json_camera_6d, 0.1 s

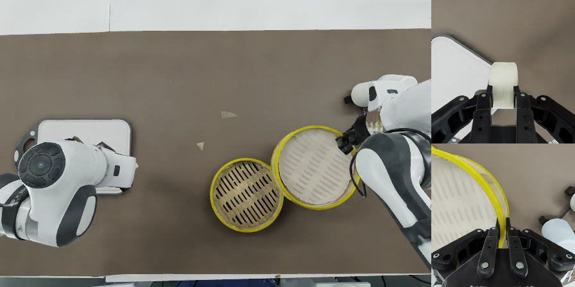R 340 -12 743, -8 18 98, 70 -69 19, 12. L -247 64 753, 4 10 99, 58 81 -10, 26. Camera 896, -2 -10 -99
{"right": {"position": [0.340, -0.012, 0.743], "rotation": [-0.709, -0.701, 0.071, 0.700, -0.689, 0.186], "gripper": 0.012}, "left": {"position": [-0.247, 0.064, 0.753], "rotation": [0.811, -0.585, 0.029, 0.585, 0.805, -0.100], "gripper": 0.026}}

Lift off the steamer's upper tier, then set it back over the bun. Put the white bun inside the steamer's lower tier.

{"right": {"position": [0.356, -0.027, 0.740], "rotation": [-0.721, -0.687, 0.086, 0.689, -0.699, 0.191], "gripper": 0.000}, "left": {"position": [-0.217, 0.070, 0.746], "rotation": [0.867, -0.498, 0.034, 0.498, 0.862, -0.095], "gripper": 0.001}}
